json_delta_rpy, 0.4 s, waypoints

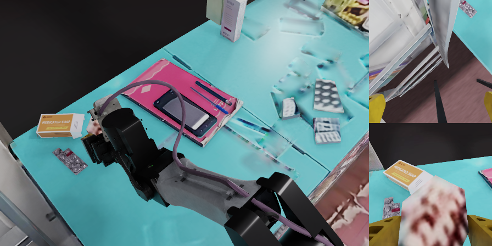R 517 113 104, 75 51 -42, 55 -84 -3, 61. L 273 351 307, 43 -1 -90, -1 -100 1, 94. Camera 68 -33 698, 61 -4 -79, -7 -100 0

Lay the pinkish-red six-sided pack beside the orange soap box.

{"right": {"position": {"x": 46.2, "y": 22.7, "z": -20.9}, "rotation": {"roll": -3.9, "pitch": 2.7, "yaw": 5.1}, "grip": 0.57}, "left": {"position": {"x": 0.0, "y": -0.1, "z": 0.0}}}
